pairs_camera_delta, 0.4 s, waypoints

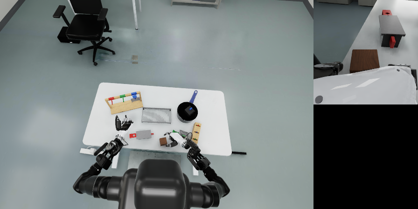R 69 279 1139, -90 32 29, -18 -89 42, 75, tips -51 89 195, -52 194 181, -63 128 153, -84 130 144, -104 131 134. L -263 84 1094, -46 -83 32, 58 -1 81, 71, tips 39 107 194, 39 198 188, 56 130 159, 76 134 150, 96 137 141. Camera 1147, 2 -43 -90

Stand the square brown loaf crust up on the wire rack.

R: position x=-2 y=+5 z=+10 rotation rx=-0.2 ry=+0.0 rz=+0.0 grip=-4 thumb thumb_x=+0 thumb_y=+0 thumb_z=+0 index index_x=+0 index_y=+0 index_z=+0 | L: position x=+0 y=+0 z=+0 grip=+4 thumb thumb_x=+0 thumb_y=+1 thumb_z=+0
